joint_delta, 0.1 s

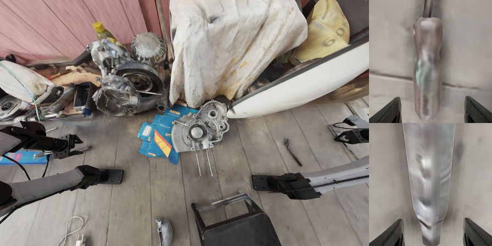R joints -61 142 124 -67 2 -71, 238 -871 23, 1 -8 -100, 17 -98 8, 54. L joints 49 81 44 -53 0 -62, 137 590 41, -1 0 -100, 93 36 -1, 58. Camera 92 3 612, 34 3 -94, 3 -100 -2

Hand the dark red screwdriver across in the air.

R500497507488501500501 L508513481532500523501
